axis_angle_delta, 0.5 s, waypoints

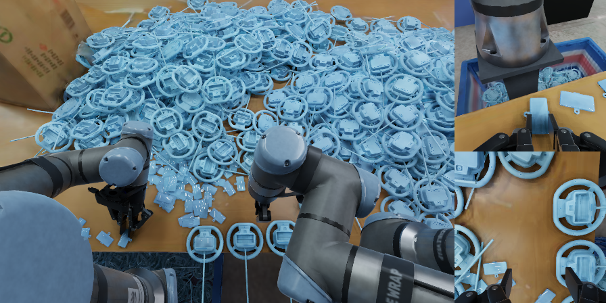R 252 -84 110, 0 0 -100, -100 0 0, 67. L 186 291 18, -67 23 -70, 33 94 -1, 23. Camera 78 -1 750, 45 0 -89, 0 -100 0

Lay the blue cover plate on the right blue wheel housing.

right position: 0.0 0.0 0.0; gripper: 6.7
left position: 2.5 -12.4 8.6; rotation: 0.01 -0.01 1.00 36.4; gripper: 0.0
